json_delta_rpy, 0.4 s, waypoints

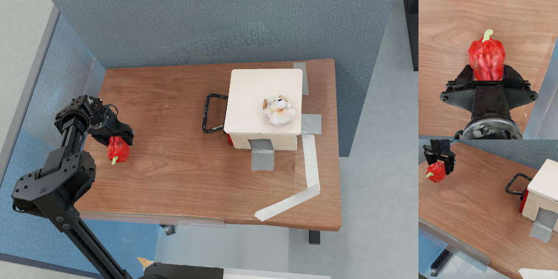R 322 184 53, -1 -1 -100, -16 99 -1, 44. Camera 22 -249 770, 39 27 -88, 19 -96 -21

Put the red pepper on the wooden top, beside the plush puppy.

{"arm": {"position": {"x": 7.7, "y": -16.5, "z": 14.6}, "rotation": {"roll": 0.1, "pitch": -0.4, "yaw": 0.5}, "grip": 0.00}}
